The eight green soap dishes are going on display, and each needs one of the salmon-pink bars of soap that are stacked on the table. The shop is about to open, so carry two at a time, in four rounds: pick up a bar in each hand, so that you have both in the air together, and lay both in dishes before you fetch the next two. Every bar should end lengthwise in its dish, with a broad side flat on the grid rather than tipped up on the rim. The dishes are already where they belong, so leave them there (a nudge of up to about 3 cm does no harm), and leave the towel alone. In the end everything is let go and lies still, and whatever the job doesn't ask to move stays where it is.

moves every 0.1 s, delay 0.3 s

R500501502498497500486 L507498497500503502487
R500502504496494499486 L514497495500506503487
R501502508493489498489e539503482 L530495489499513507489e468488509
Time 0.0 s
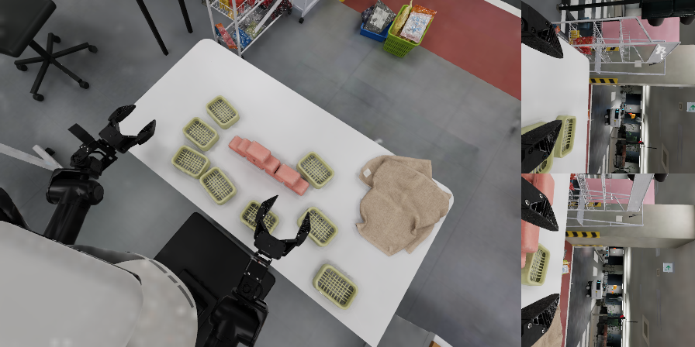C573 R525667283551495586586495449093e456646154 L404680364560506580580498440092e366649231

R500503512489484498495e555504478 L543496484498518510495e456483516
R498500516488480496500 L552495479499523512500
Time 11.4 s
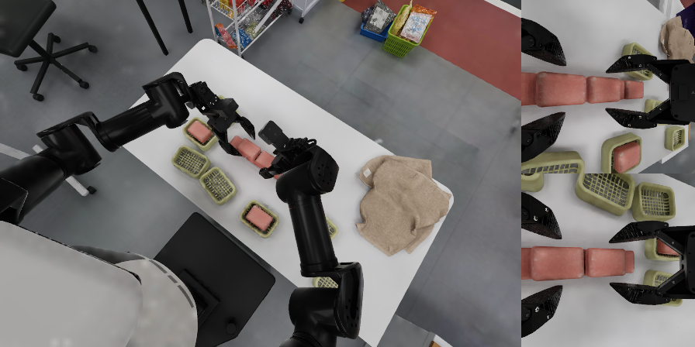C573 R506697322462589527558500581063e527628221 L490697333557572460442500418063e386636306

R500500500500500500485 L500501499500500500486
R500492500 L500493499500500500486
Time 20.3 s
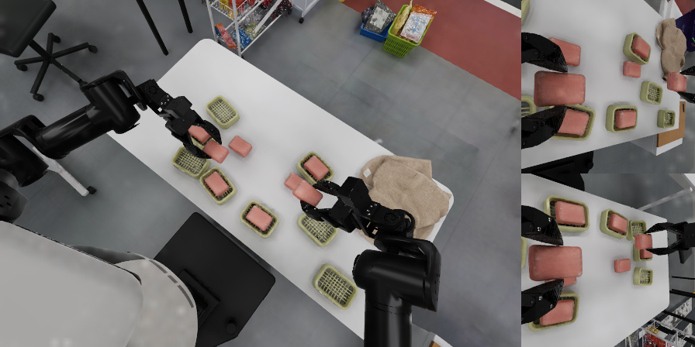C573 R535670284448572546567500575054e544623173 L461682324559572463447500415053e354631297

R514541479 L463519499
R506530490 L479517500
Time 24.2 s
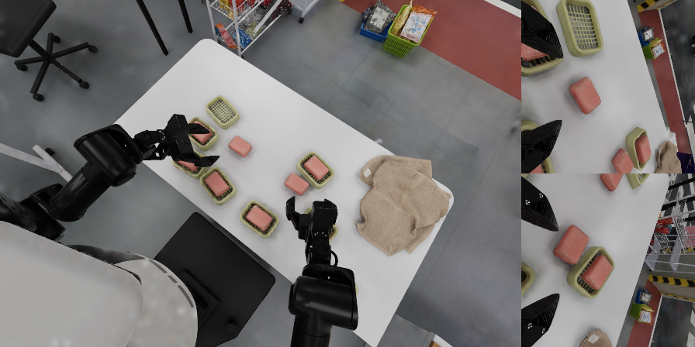C573 R540692291514566574599496485093e510649166 L465692337566566536544504410093e365652259

R485507521503519502500 L530505503499480496500e529502497
R491508513501513502500e484501515 L519505503500487498500
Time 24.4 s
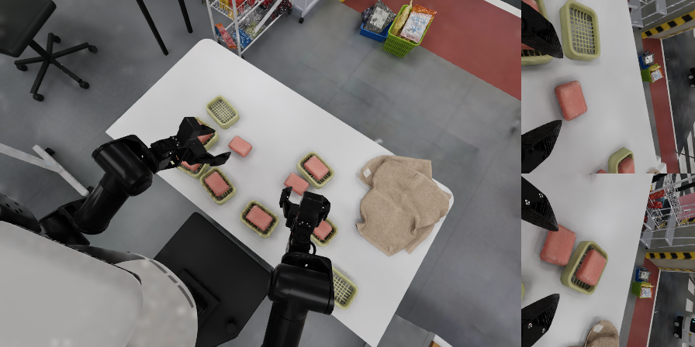C573 R538691297530563572593497464093e497655174 L472692339559564550562504422093e378656252

R491508508500507502500e501500506 L511506502500493499500
R500503504 L506503500499497499500
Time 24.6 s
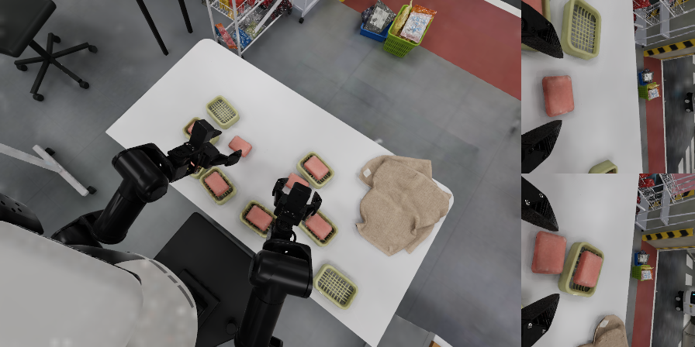C573 R535692301541562567586498449093e486657181 L478693340551562559575501434093e388657248

R498501503 L503501499
hold
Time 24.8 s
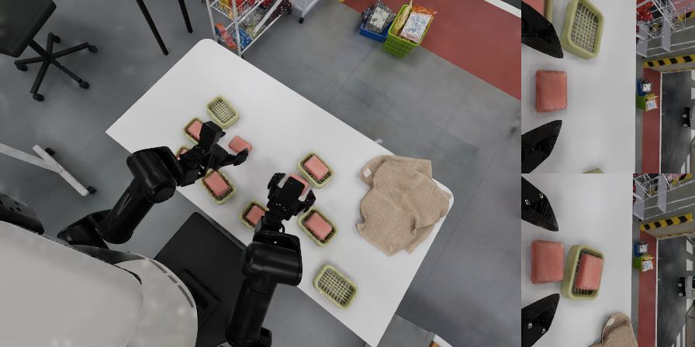C573 R533694304545562564582500442093e482657184 L481694341547561564580500440093e390657248

hold
hold
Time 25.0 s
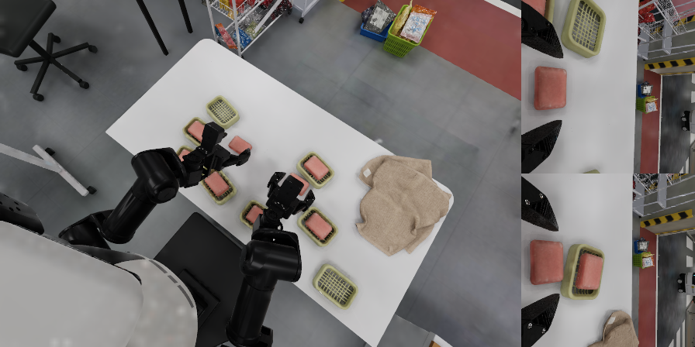C573 R533694304546562563581500441093e483657184 L482694341546561564581500442093e391657248

R500506500 L500506500
R500513500 L499513500
R499520498 L498521499
R499524497e516499489 L498525498e482500512
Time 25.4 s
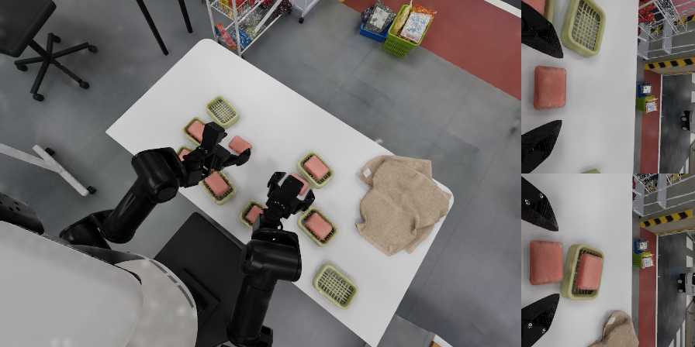C573 R533694305546562563581500441093e483657184 L483694341546561564581499442093e391657248

R499522498e521499490 L498522498e481500516
R501518498 L497518500
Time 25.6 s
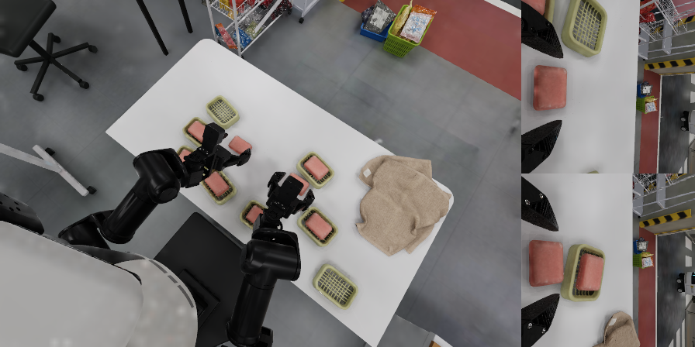C573 R533697305546562564581500441093e484657184 L483697342547561564581499442093e390657249

R500509500 L500510500
R500506499 L500507499e490499513
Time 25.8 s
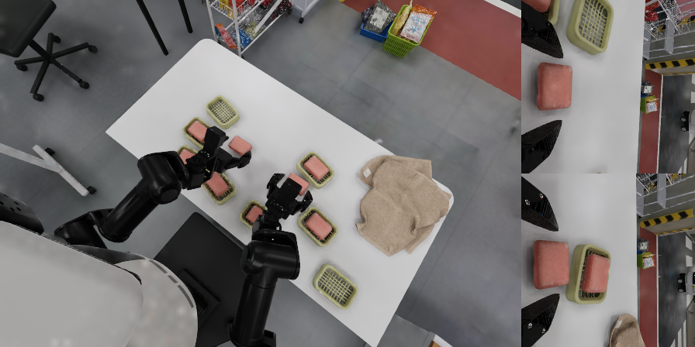C573 R533702304546562564581501441093e486657182 L483702341547561564582498442093e387657250

R500503500500500499469e518498495 L500503500501500501470e487498517
R500502500500500500469e522497495 L499502501501501501470
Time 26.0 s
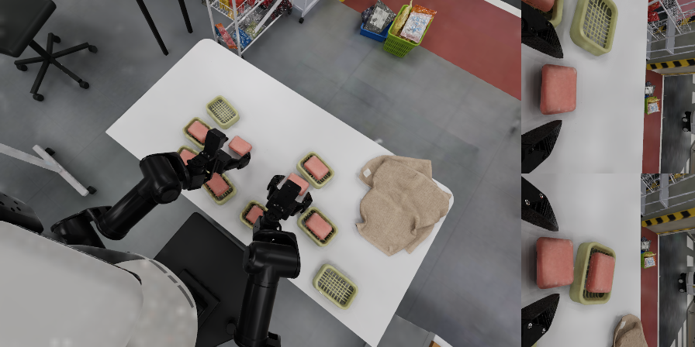C573 R533704304546562563581500441093e488657181 L482704341546562564581499442093e385657252

R501501500500500499474 L501500499500501500475
R501500500500500499484 L500501500500500500485
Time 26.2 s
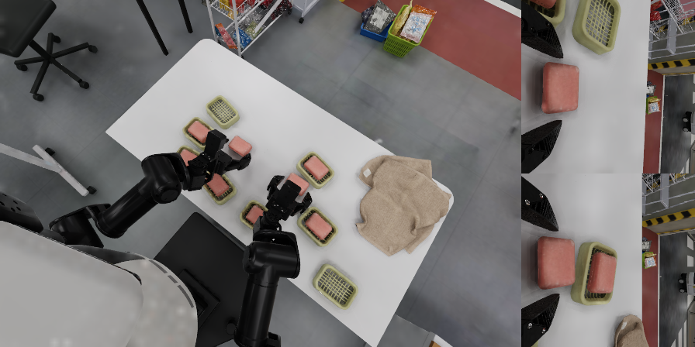C573 R533705304546562563580500441091e490657181 L482705341546562564582499442091e384657254

R500500500500500500484 L500501500500500500485
R501500500500500500484 L500501500500500500485
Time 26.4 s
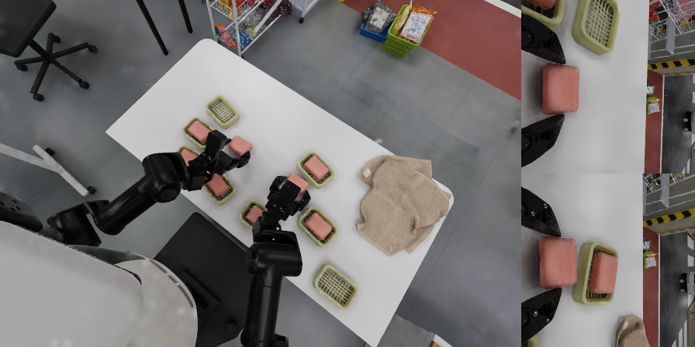C573 R533706304546562563580500441078e493656180 L482706341546561564581500442078e382657256

R501500499
R501491499 L500496499
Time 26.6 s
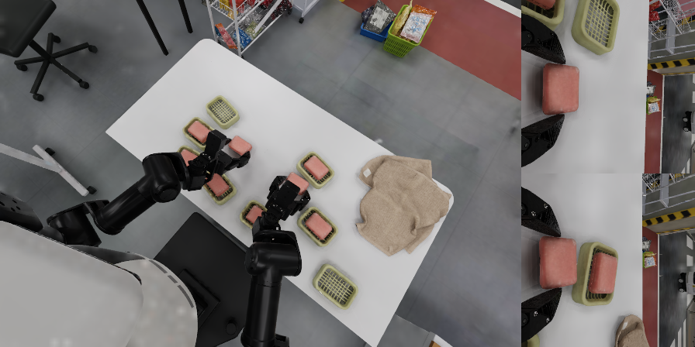C573 R533706304547562563580500441079e494656180 L482706341546561564581500442078e382657256

R500481500 L500491499
R506468486 L499480503e493498515
R511460472e517495474 L497472508501501500490e491497520
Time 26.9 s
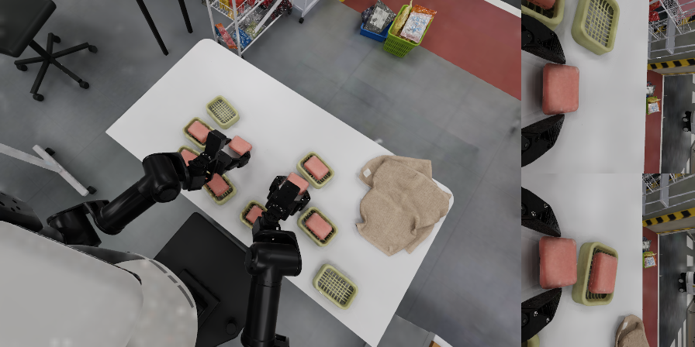C573 R533705304546562563581500441079e494656180 L482706341546562564581500442078e382657256

R520468453e519490456 L493471521502503500490
R521478443501501499490 L490475527501504499490
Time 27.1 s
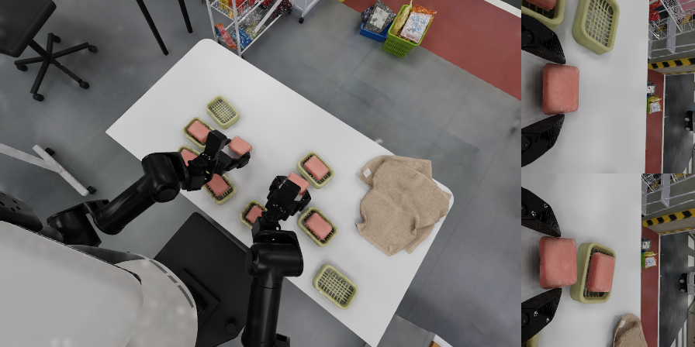C573 R533701303546563563581500441079e495656179 L482704340546562563581499442078e382657257

R521488435 L485480534502504500490
R520491435500502500490 L484484534502504500490
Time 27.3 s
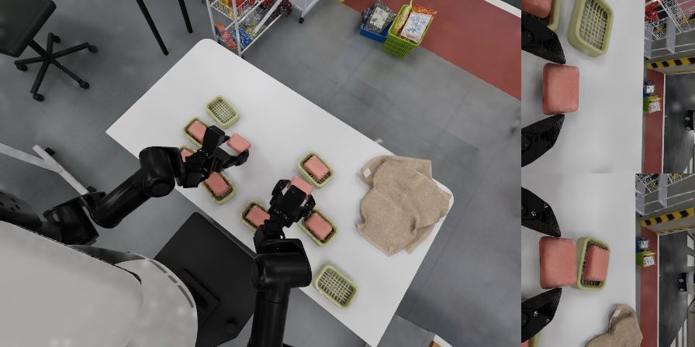C573 R535694296546562563581500441079e497655172 L481699342547563562580500440078e380656261

R521493435 L484488534501504499490e483489529
R520496434499502500490 L483491534501504500490e483488528
